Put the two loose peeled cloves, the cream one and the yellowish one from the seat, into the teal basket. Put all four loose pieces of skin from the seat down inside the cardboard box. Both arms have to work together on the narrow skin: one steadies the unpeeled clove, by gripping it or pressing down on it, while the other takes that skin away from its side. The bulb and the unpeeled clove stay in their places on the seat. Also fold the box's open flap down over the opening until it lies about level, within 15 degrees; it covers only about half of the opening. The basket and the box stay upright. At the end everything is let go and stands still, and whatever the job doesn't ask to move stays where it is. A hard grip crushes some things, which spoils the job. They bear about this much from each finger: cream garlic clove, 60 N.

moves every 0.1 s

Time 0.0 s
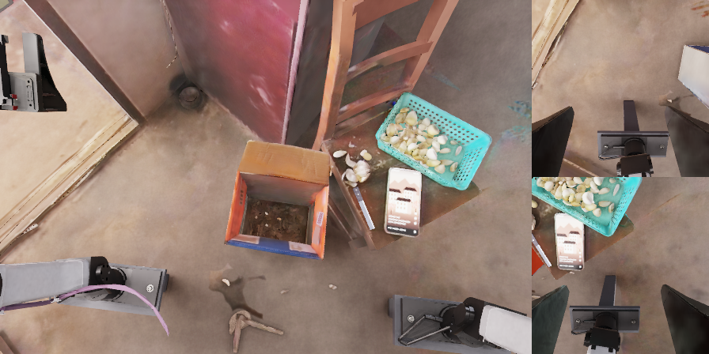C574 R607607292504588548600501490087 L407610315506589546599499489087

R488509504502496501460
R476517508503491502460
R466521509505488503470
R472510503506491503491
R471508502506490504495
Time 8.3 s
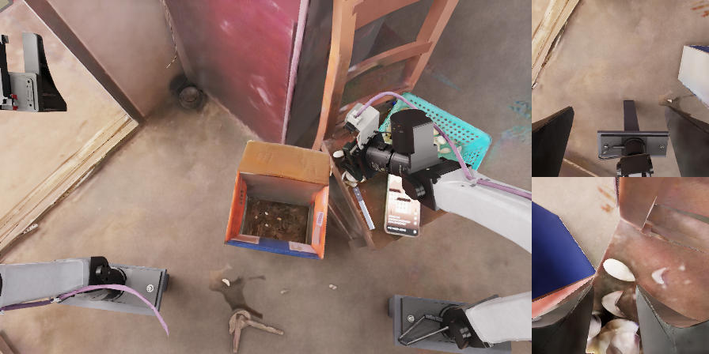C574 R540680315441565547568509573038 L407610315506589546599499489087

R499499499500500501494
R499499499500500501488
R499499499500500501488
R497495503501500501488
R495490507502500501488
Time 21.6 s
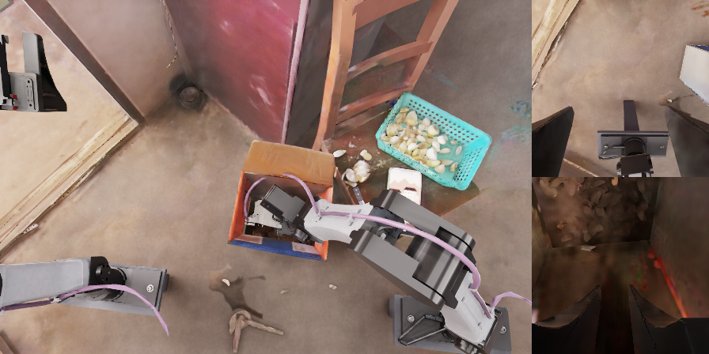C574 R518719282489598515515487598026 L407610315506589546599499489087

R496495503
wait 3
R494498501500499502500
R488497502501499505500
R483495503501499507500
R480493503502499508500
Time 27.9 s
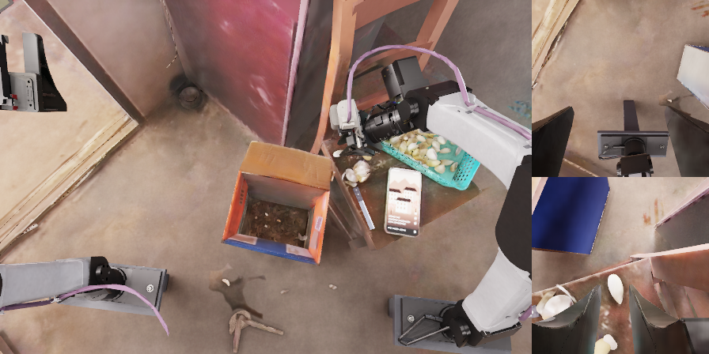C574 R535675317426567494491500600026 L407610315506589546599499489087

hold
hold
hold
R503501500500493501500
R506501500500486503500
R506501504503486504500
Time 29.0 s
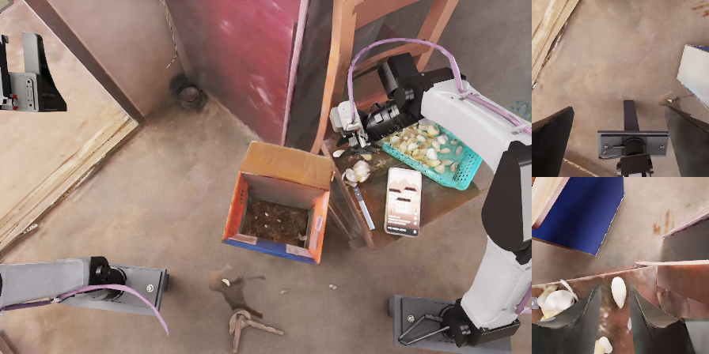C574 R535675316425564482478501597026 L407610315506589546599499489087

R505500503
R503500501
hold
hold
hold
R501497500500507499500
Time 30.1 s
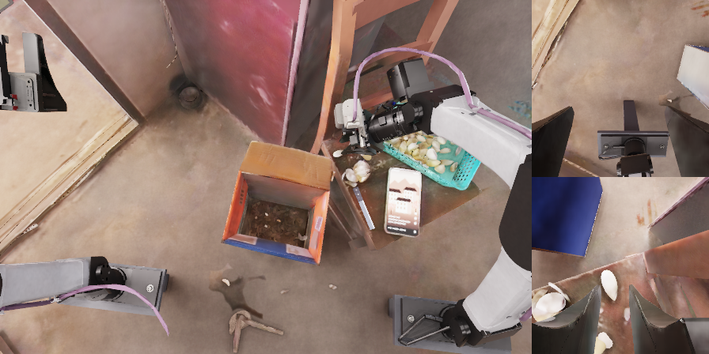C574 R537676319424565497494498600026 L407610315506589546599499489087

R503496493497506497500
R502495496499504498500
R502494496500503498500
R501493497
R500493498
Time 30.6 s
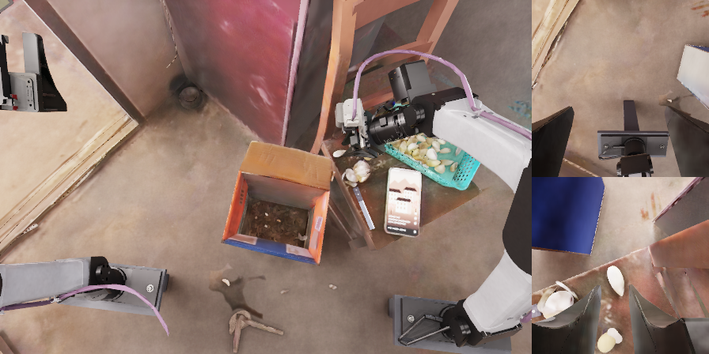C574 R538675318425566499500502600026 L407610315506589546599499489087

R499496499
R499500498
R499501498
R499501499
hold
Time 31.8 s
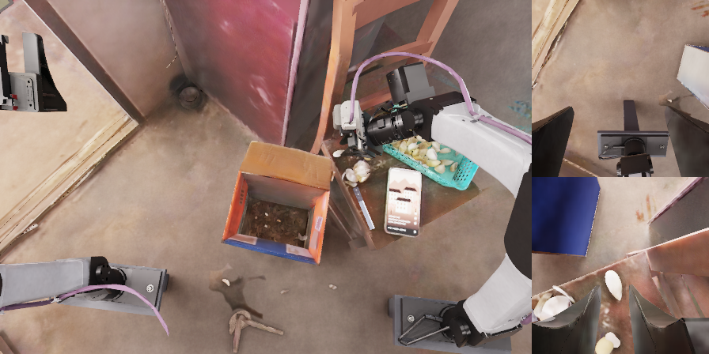C574 R536676318425566501500498600026 L407610315506589546599499489087

R499515497
R500517496497500499500
R500518496496500499500
R500518497496500499500
R499519497496500499500
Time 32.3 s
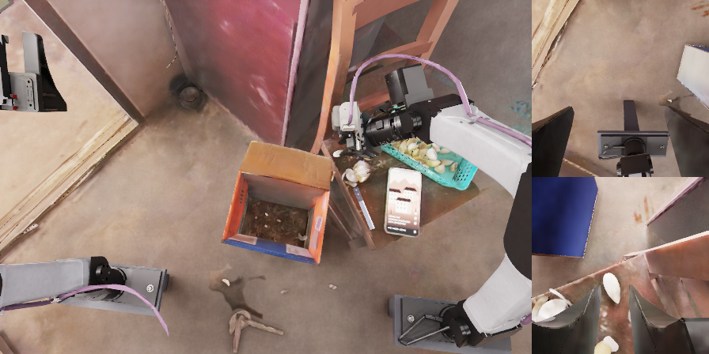C574 R536676318425566502499496600026 L407610315506589546599499489087

R499521497496500499500
R500522496495500499500
R501522495494501499500
R501520495494501499500
R501518495494501499500
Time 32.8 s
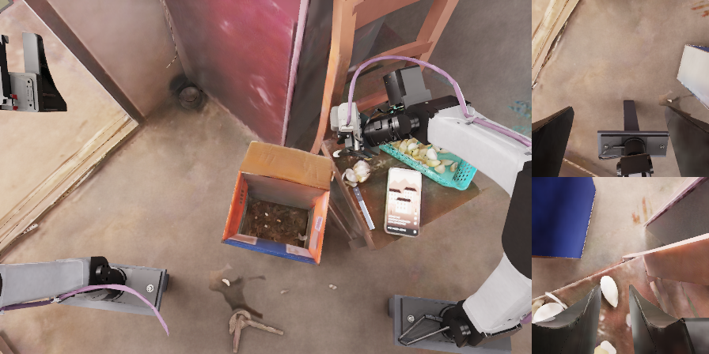C574 R535677319425566502500496600026 L407610315506589546599499489087

R501518495494500498500
R501518495495500498500
R501514496496500499500
R501506498
R501503499
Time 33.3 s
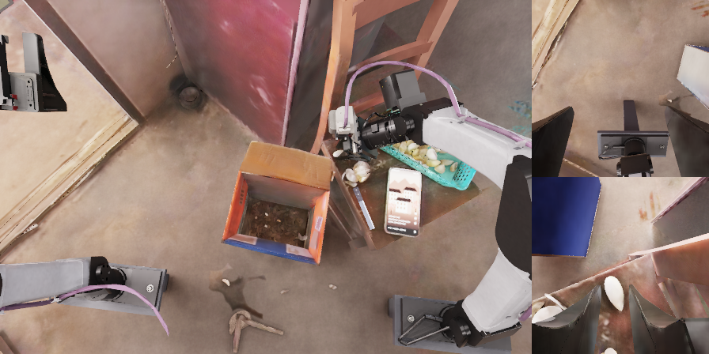C574 R535682318425567500500500600026 L407610315506589546599499489087

R501502500
hold
R501501500499500500494
R500501500499500500494
R500501500500500500488
R501501501500500500489
R500497503501500500491
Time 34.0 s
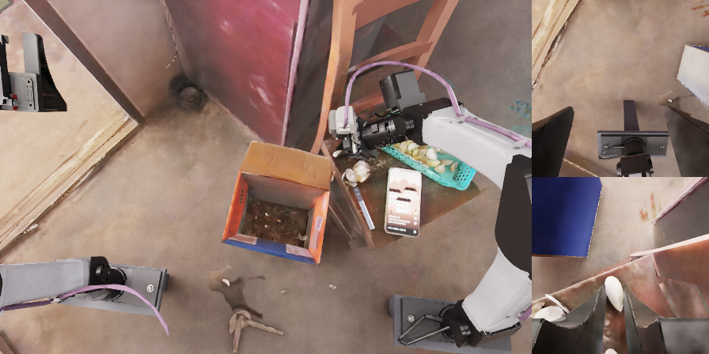C574 R535682318425566499499500600016 L407610315506589546599499489087

R499493507502500500493
R499490506502500500495
R499487506503500500495
R499480506503500501504
R500474506504500501500
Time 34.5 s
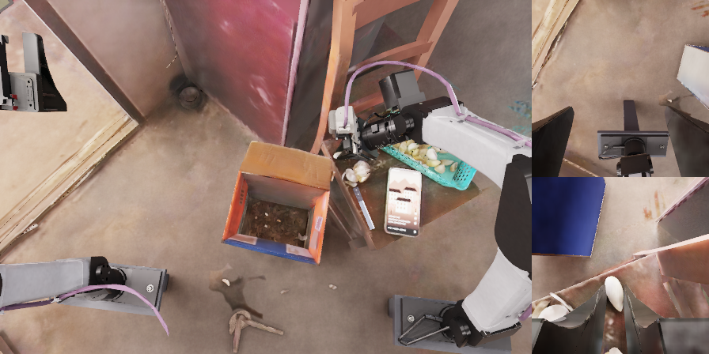C574 R535682317426567498499502600016 L407610315506589546599499489087

R507457508505502500500
R514440510506505500500
R521436515508511499500
R528439520510518497500
R534452515506522495500
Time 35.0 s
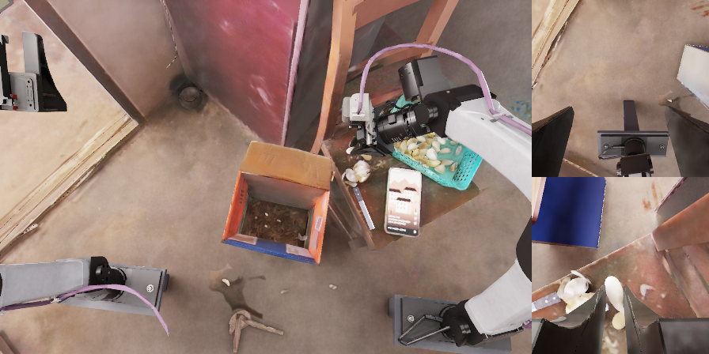C574 R542669316428570504510506599016 L407610315506589546599499489087

R538465508502524494500
R541476502499525493500
R542481500498525493500
R542482502499526492500
R543482502499526492500
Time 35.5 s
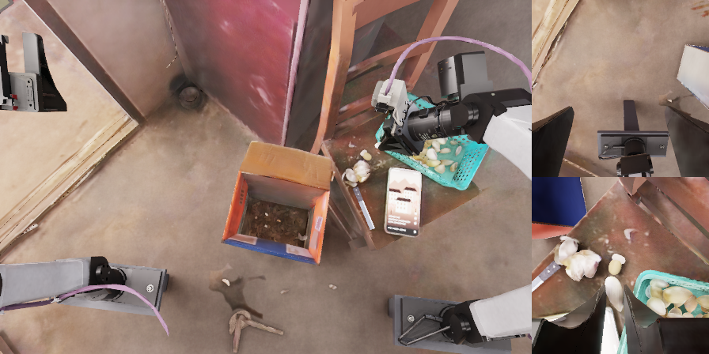C574 R557665317439577519540509591016 L407610315506589546599499489087

R543483502500526492500
R543485502500526492500
R543487501500526492500
R544488502500526492500
R544490502500526492500
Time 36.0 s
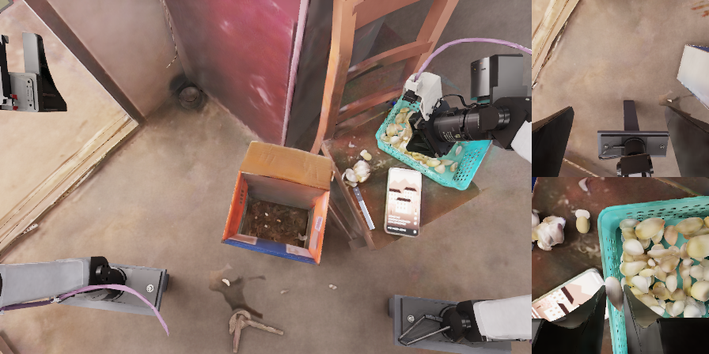C574 R573665317455584530567510573016 L407610315506589546599499489087

R544491502500526491500
R543494501500526491500
R543495501501526491500
R544499501501526491500
R542500501501525491500
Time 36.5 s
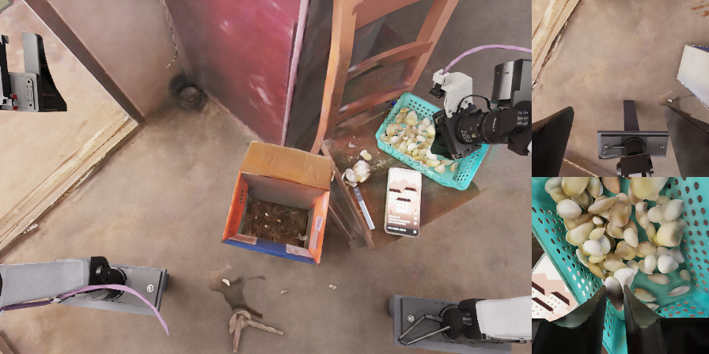C574 R589669317474590536587506549016 L407610315506589546599499489087

R531497501501518492500
R525501500502511494500
R522505500503506496500
R522508499502504497500
R519507499502502498500
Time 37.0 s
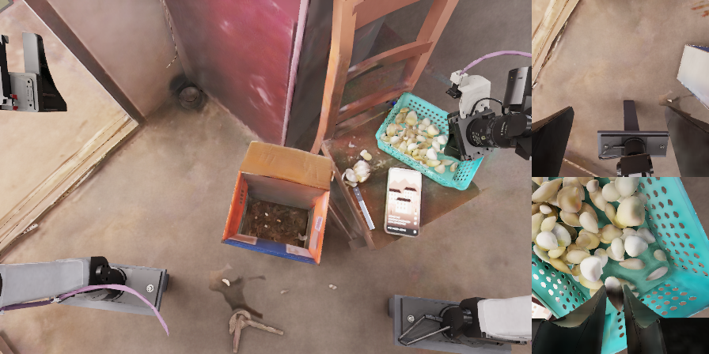C574 R597673316482591538593503537016 L407610315506589546599499489087

R515507500502500498500
R512505500502499498500
R510504501
R510503501502499498500
R510503501
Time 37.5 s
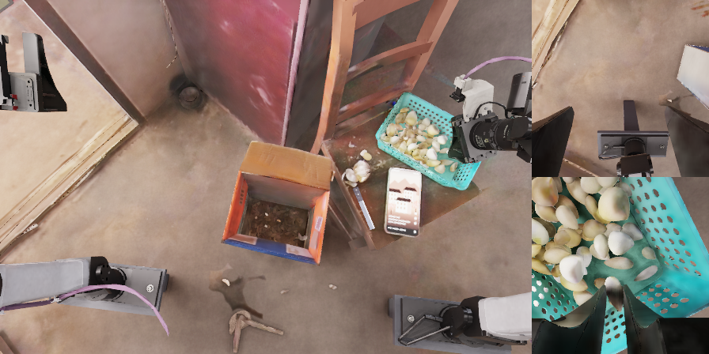C574 R601676316484591538593502537016 L407610315506589546599499489087

R510503501
R508501501
R505499501
R503497501503499499500
R503497501503499500500
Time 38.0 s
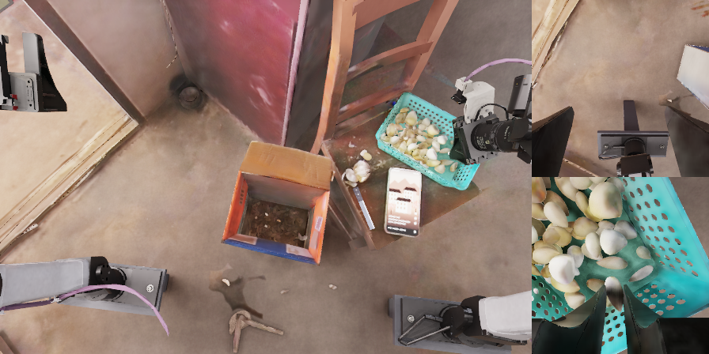C574 R602677316484591538593501537016 L407610315506589546599499489087

R503496501
R503496502503500499500
R502496502
R501495501
R501494501
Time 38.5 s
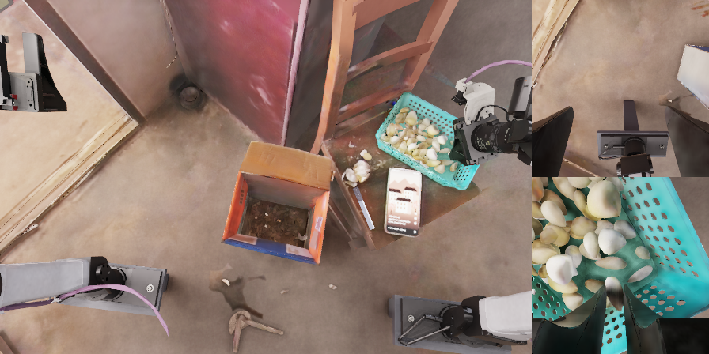C574 R602678316484591538593501537016 L407610315506589546599499489087

R502494502
R501494502
R501494501
R501495501
R501498501
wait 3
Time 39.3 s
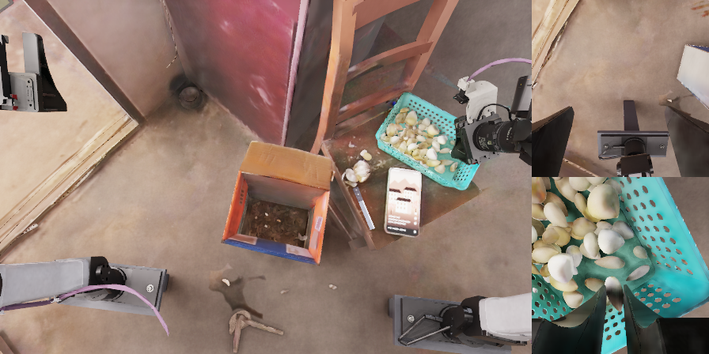C574 R603676316484590540593500537015 L407610315506589546599499489087

R501501500500500500514
R501501500500500500509
R501497503501500500505
R502493506
R502487506
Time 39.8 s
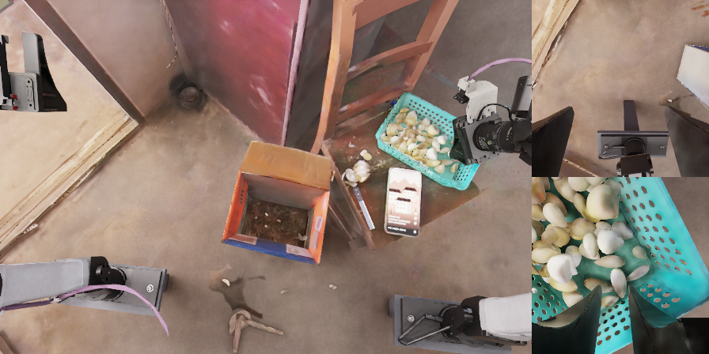C574 R603676316484591539593500537025 L407610315506589546599499489087

R502481506
R493463507503501500500
R484448506505503499500
R477450509506511499500
R471461511506518500500
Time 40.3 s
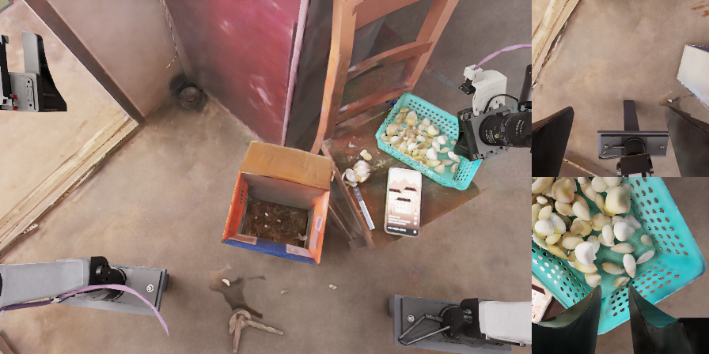C574 R598664315487590541594499533025 L407610315506589546599499489087

R470478507503524501515
R471487504501528502515
R471490505501530501509
R471491505502531501500
R471492506502531501500
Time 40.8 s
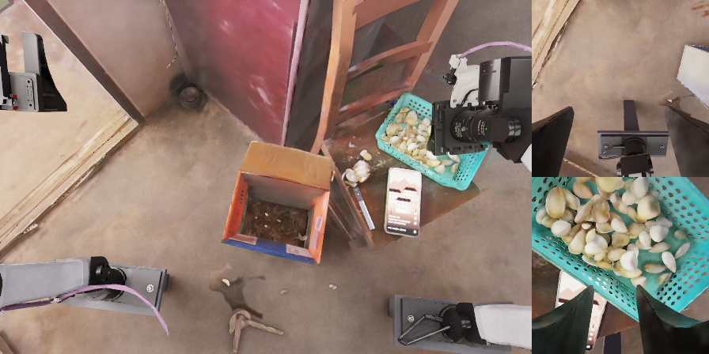C574 R585662315498590543600499505039 L407610315506589546599499489087

R472492507503532501500
R472493508503532501500
R472495509503532501500
R472500509502532501500
R472504509502532500500
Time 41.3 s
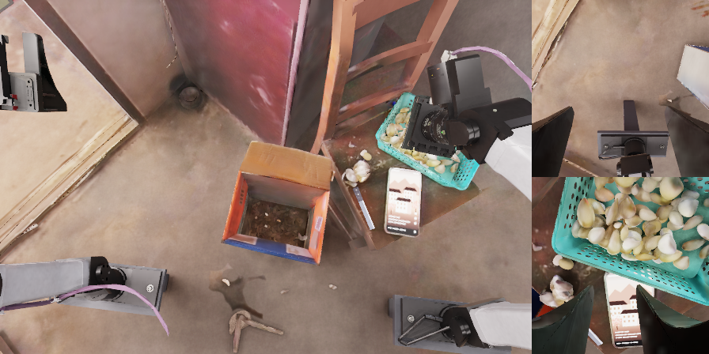C574 R573660315512590542596500472039 L407610315506589546599499489087

R471506510502532500500
R471506510503532500500
R473511511504532500500
R475515510504531500500
R484512510504523499500
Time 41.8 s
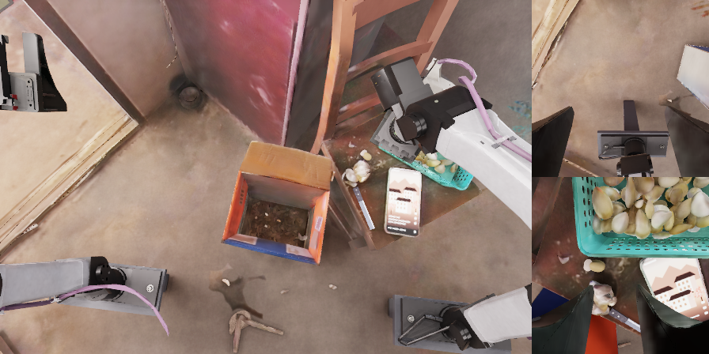C574 R563664315525590535583499444039 L407610315506589546599499489087

R488513509504516499500
R490514508503510499500
R489516507502506499500
R489517506501504498500
R491516504501503498500
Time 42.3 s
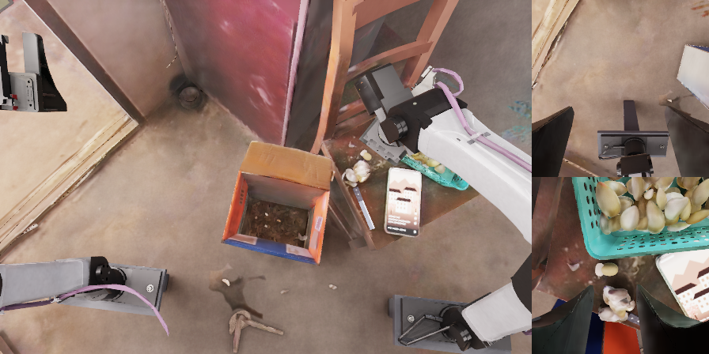C574 R558668316528590534574502433039 L407610315506589546599499489087

R492516503500502497500
R494516502499502497500
R495518500499502497500
R495518501499502497500
R496516499499501497500
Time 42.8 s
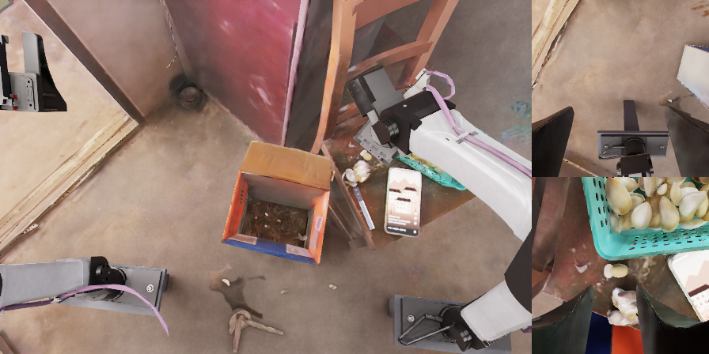C574 R556671317528589535573504432039 L407610315506589546599499489087

R498516498498501496500
R499514497498501496500
R500513497498501496500
R500513497498500496500
R500513497498500496500
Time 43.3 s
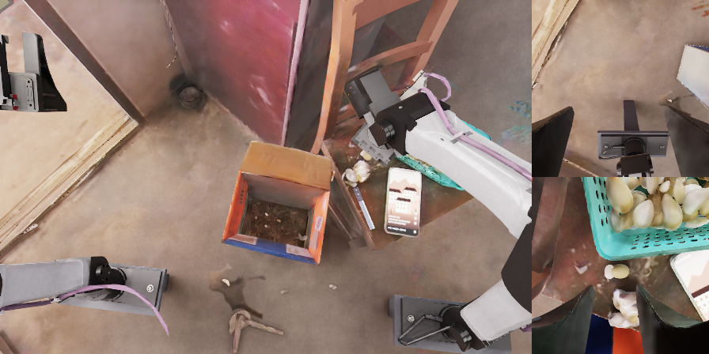C574 R556672317529589535573503432039 L407610315506589546599499489087

R500511498498500497500
R500506499
hold
hold
hold
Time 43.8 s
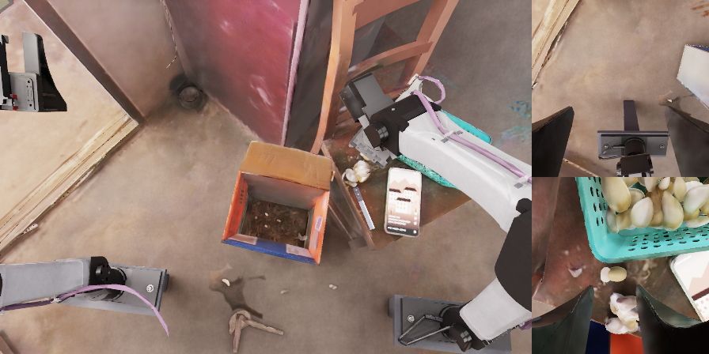C574 R556674316531589534573500431039 L407610315506589546599499489087

R500505500
R501511501
R502514500
R503515499
R503511500
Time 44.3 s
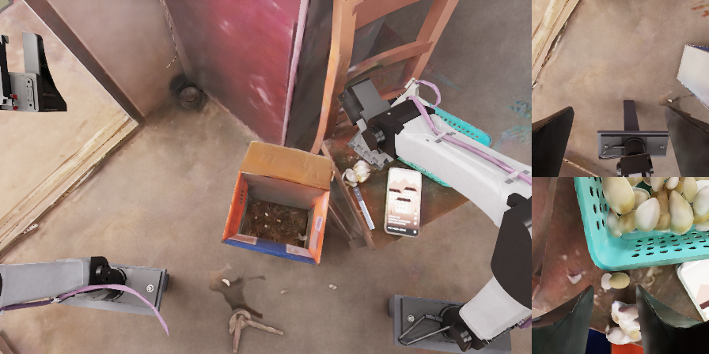C574 R556678317531589534573501431039 L407610315506589546599499489087

R503509500
R503508500
R504508500
R504508501
R504508501
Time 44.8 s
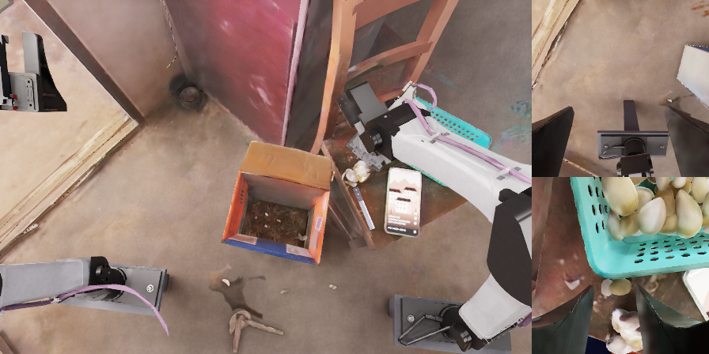C574 R555681317531589535573501431039 L407610315506589546599499489087

R504507501
R504507501
R504505501
R503503500
R503501500
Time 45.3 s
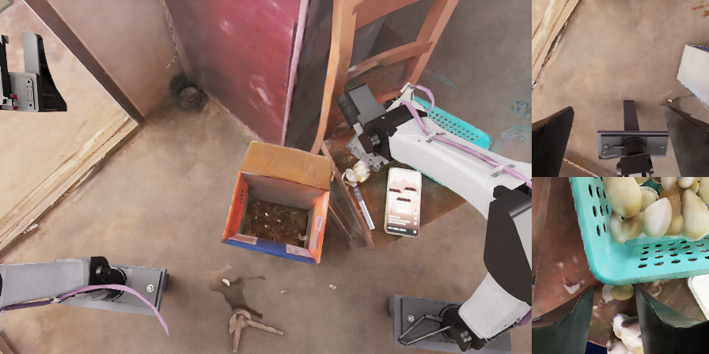C574 R555683318531589535573502431040 L407610315506589546599499489087

R503501500
R503502500
R503501500
R503501500
R503501500
R503501500
R502501500
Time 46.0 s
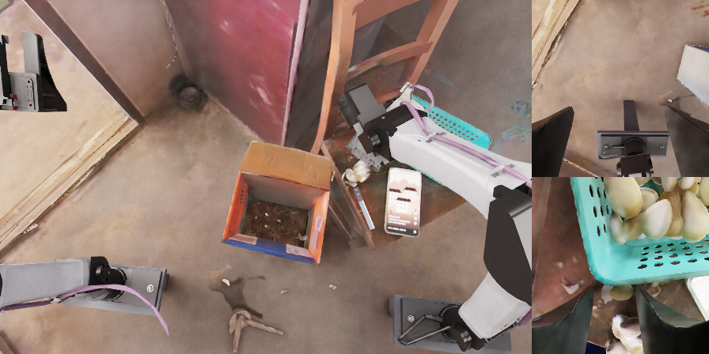C574 R555683318531589535573501432040 L407610315506589546599499489087

R502501500
R502501500
R502501500
R502501500
R502501500
R502501500
R502501500
R502501500499501500494
R502501500499501500494
R501501500500501500488
R500501501500501501488
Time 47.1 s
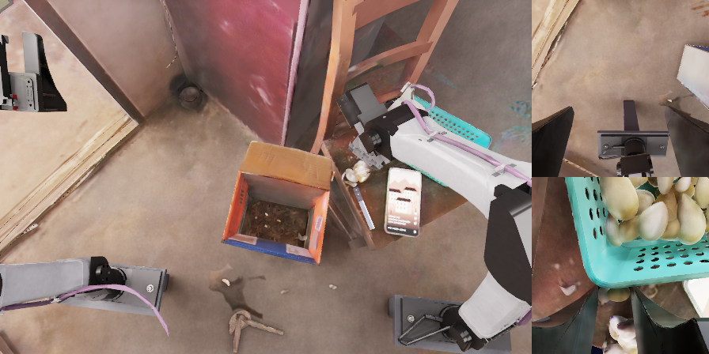C574 R556683317531589534574500432029 L407610315506589546599499489087

R498497504501501501488
R495492507502501502493
R495490507502501502494
R495487507502501502494
R495480506503500502504
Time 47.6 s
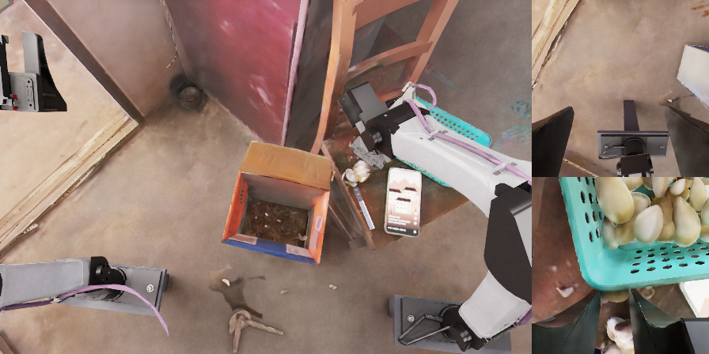C574 R557683317532589532573498432026 L407610315506589546599499489087

R493474507504500502500
R500456507504498503500
R506438508505497503500
R516435508507493504500
R522439509509490505500
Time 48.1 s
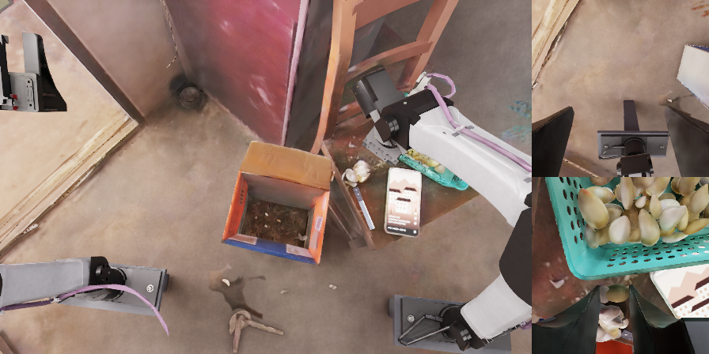C574 R563672317532590531574496433026 L407610315506589546599499489087

R525451504507489504500
R530468496503487502500
R533479491501486502500
R533483490501485502500
R533485491501485502500
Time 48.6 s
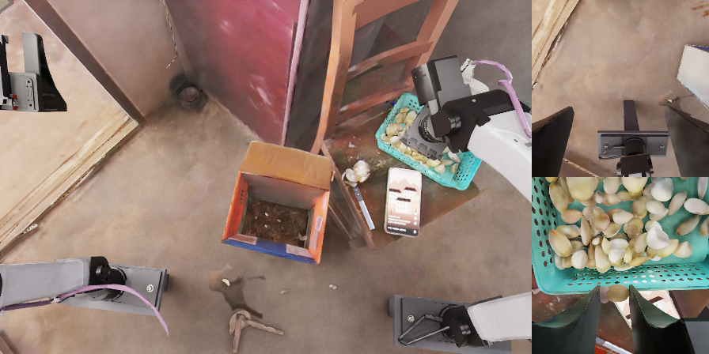C574 R577666316527590534580499439026 L407610315506589546599499489087

R532488492502484501500
R531491492502484501500
R529497492501484501500
R527501493502484501500
R523503494502484501500
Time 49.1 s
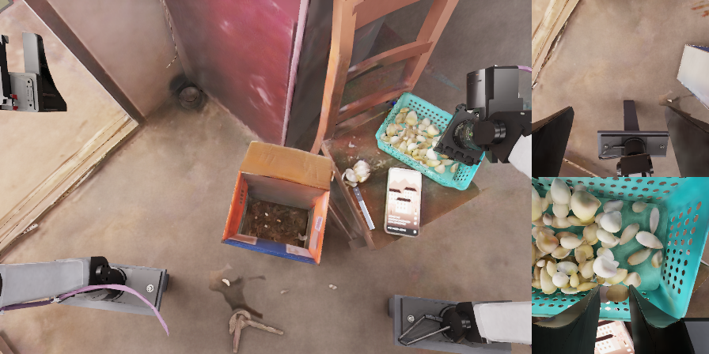C574 R595670313522591536587498451026 L407610315506589546599499489087

R513498495502487501500
R507498498503489501500
R504499501505492501500
R504500500504494501500
R503499500503496501500
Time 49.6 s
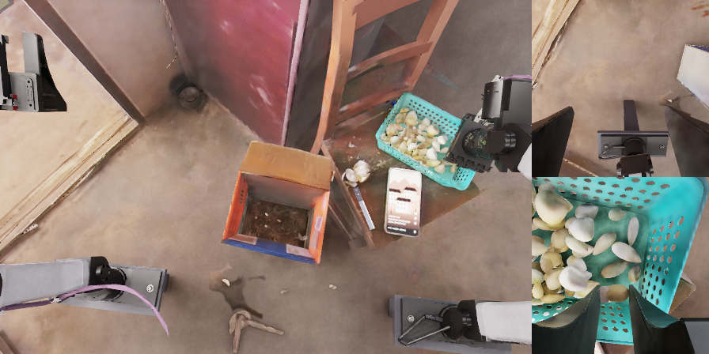C574 R601675311519591536591498458026 L407610315506589546599499489087

R501498501504496502500
R501499501504497502500
R500499500503497502500
R499498502503497501500
R499499502503497501500
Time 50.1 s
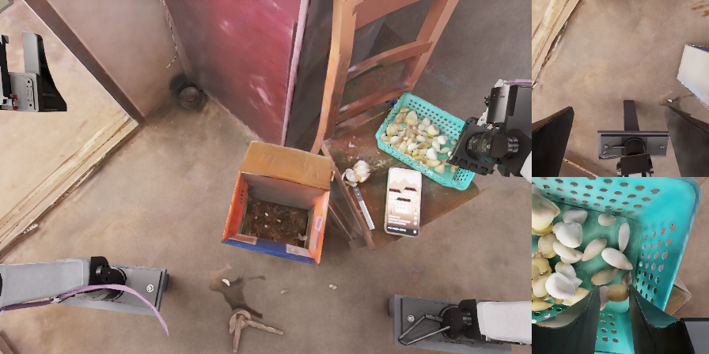C574 R603677311518591538591499459026 L407610315506589546599499489087

R499500502502497501500
R498499501501498501500
R496497502501498501500
R496497502502498502500
R496496502502498502500
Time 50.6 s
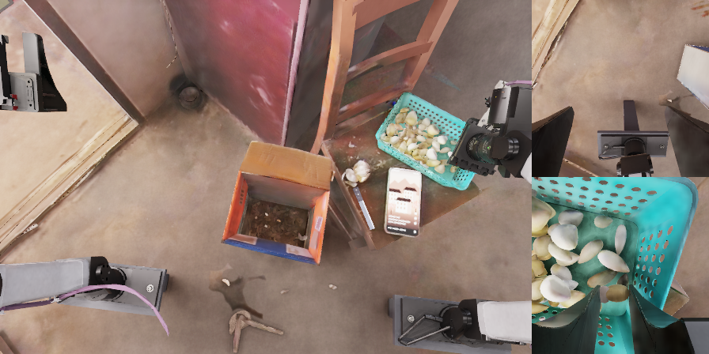C574 R604678311518591538591499459026 L407610315506589546599499489087

R495496502502498501500
R496496502
R497496501
R498496501
R498496501
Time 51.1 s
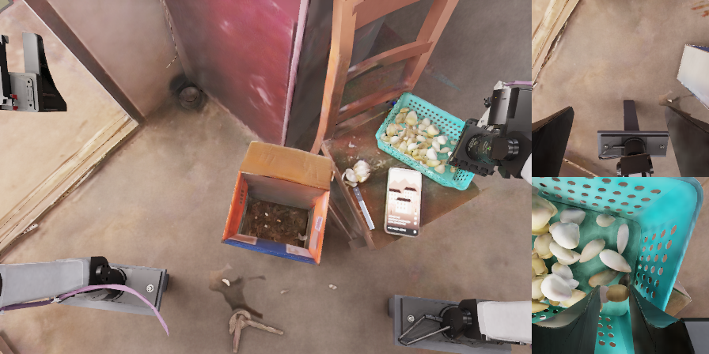C574 R603678311517591538592500460026 L407610315506589546599499489087

R499495502
R500495502
R500496502
R500497501
hold
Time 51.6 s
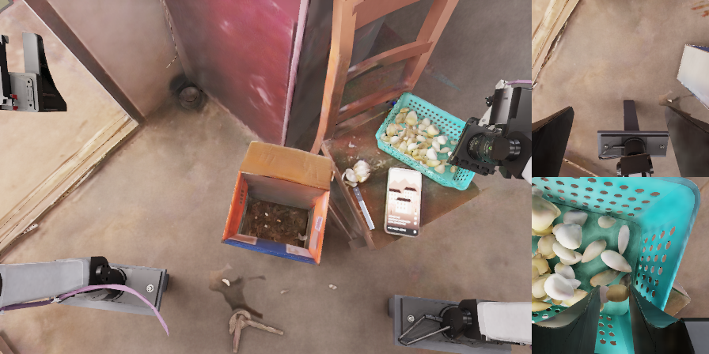C574 R603677311517590539592500460026 L407610315506589546599499489087

hold
hold
hold
R499500500500500500514
R500500500500500500509
R500496504501500500505
